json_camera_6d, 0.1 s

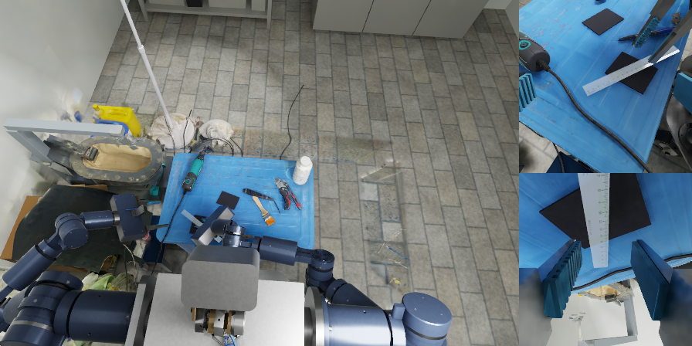R -233 202 1242, -52 8 85, -60 67 -43, 33. L -368 151 1170, 71 0 71, 41 81 -41, 92. Camera 1256, 2 -46 -89
{"right": {"position": [-0.233, 0.202, 1.242], "rotation": [0.605, 0.736, 0.303, -0.600, 0.672, -0.434], "gripper": 0.033}, "left": {"position": [-0.368, 0.151, 1.170], "rotation": [0.572, -0.582, -0.578, 0.414, 0.813, -0.410], "gripper": 0.092}}

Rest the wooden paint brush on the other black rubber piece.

{"right": {"position": [-0.188, 0.189, 1.229], "rotation": [0.586, 0.768, 0.261, -0.654, 0.637, -0.407], "gripper": 0.041}, "left": {"position": [-0.365, 0.152, 1.169], "rotation": [0.569, -0.583, -0.579, 0.413, 0.812, -0.412], "gripper": 0.092}}
